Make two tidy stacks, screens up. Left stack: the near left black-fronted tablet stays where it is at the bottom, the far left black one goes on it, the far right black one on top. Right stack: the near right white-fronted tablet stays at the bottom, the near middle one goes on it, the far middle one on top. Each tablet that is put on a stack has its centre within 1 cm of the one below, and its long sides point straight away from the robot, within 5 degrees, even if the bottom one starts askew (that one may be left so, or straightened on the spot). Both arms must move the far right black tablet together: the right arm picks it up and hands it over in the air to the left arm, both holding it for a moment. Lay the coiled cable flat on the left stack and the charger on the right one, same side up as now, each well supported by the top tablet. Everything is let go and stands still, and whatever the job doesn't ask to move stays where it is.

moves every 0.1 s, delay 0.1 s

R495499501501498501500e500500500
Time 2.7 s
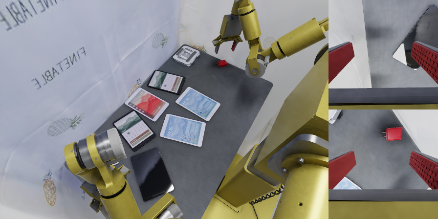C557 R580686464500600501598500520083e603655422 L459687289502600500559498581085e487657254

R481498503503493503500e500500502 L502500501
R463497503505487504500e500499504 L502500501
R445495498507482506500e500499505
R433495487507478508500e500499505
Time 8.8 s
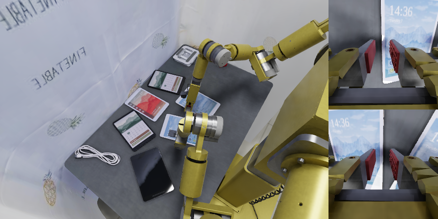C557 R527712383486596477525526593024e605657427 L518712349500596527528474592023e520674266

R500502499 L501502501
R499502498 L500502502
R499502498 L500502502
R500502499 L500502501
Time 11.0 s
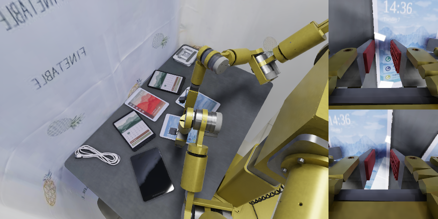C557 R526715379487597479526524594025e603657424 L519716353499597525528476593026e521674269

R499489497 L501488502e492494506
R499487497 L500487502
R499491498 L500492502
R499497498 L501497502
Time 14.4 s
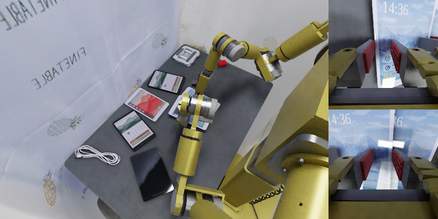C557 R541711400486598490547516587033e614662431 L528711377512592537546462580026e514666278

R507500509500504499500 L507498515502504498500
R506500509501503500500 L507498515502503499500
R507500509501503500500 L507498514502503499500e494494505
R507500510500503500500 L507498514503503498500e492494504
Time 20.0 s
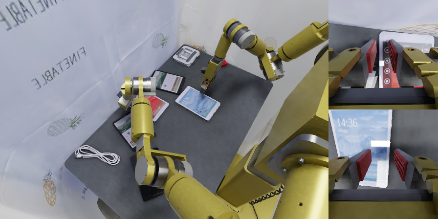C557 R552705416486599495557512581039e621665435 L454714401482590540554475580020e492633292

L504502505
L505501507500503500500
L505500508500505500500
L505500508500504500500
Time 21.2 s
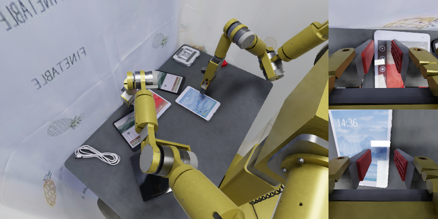C557 R552705416486599495557512581039e621665435 L459712407486590541562475575030e495628298

L499493500500500500508
L500498500
hold
hold
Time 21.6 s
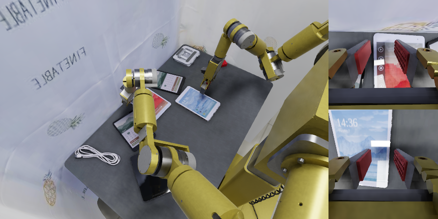C557 R552705416486599495557512581039e620664435 L459710407486590541562475575039e494628297

hold
R498500499e498499500
R490501497499499500500e494496501
R480503496e489492502
R472504494499498500500e484488502
R465504493498498501500e480484503
R459504493498498501500e478481503
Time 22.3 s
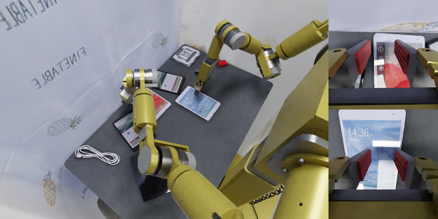C557 R542707414486599492556514582039e615660436 L459710407486590541562475575039e494628297

R456504494498498501500e475477503
R453504496498499502500e474474503
R453503499499500502500e475472502
R453502502499501502500e475470501
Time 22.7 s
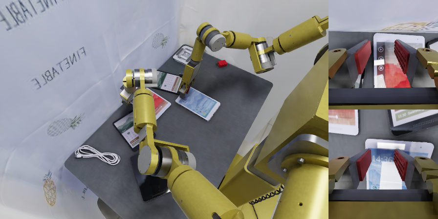C557 R523709411484598489553518583039e605651437 L459710407486590541562475575039e494628297

R454500506498502503500e477470500
R457498510499503504500e479470500
R460497512500504504500e481470499
R464495514500504503500e482472498
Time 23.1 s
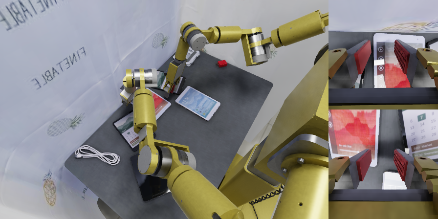C557 R504709414479597487555523580039e596638437 L459710407486590541562475575039e494628297

R469494515500504503500e485475497
R475494514500503503500e489480498
R482495511500502503500e493485499
R490496506e496492500
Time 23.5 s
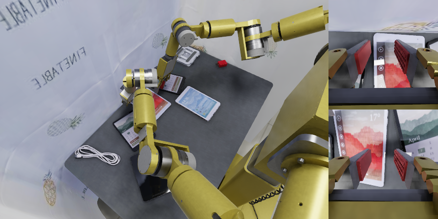C557 R492707419474596488558526577039e590629436 L459710407486590541562475575039e494628297

R497499503e498496499
hold
hold
hold
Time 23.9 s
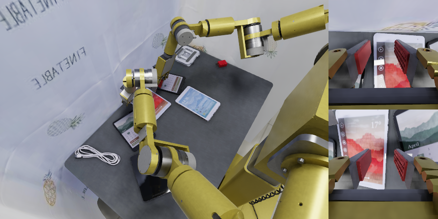C557 R490707421473596488558526577039e590627436 L459710407486590541562475575039e493628297

hold
L505499493498501498500e496500497
L518496475494504493500e488502488
L528493461492507490500e482505481
L523493467494506492500e484505483
L509497485497503497500e493502492
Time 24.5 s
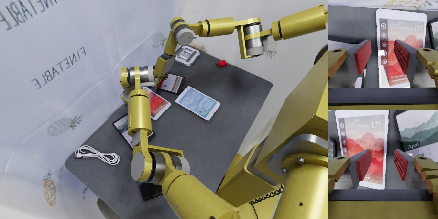C557 R490707421473595488558526577039e590627436 L467707396498594534563475573039e489628293

L502500498
hold
hold
hold
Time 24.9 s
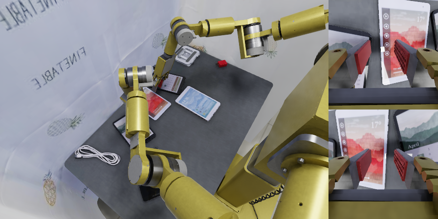C557 R490707421473595488558526577039e590627436 L468707393500595533564475573039e488628291

hold
R500502501500501500491 L499502499500500500491
R501504502500501500491 L499504498501500500491
R502505503500500500492 L499505498500500500493
R502505502 L498505498
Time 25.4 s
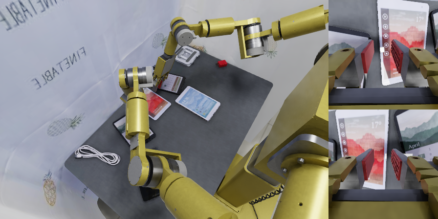C557 R490707421473595488558526577029e590627436 L468708393500594533564474572028e488629291

R501503501 L498502499
R500503500500501500495 L500502500500501500496
R500503500500501500495 L501503501
R500503500 L501504501
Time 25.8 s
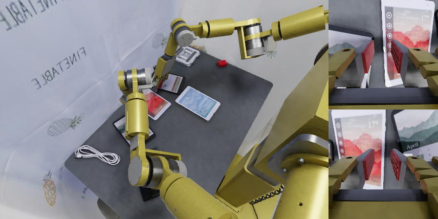C557 R491709421473595488559526576026e590628436 L467709393500595533565475572026e488629291

R500503500 L501503500
R500504499 L501503500
R500503500 L500503501
R500502500 L500502501
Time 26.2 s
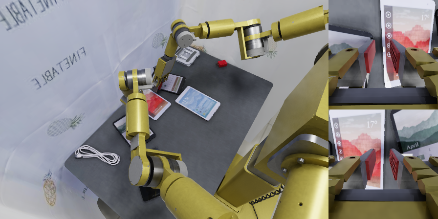C557 R490710422472595488559526576024e590629436 L468710393500594533565475572024e488629291

R499502499 L501502501
R499502498 L501502501
R499502498 L501502501
R499502499 L501502501
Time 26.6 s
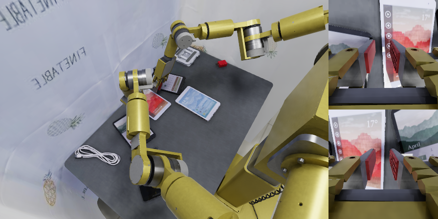C557 R490711421472595488559526576024e590629435 L468711394500594533565475572024e489629292

R499502499 L501502501
R499502499 L501502501
R499502499 L501502501
R499502499 L501502501
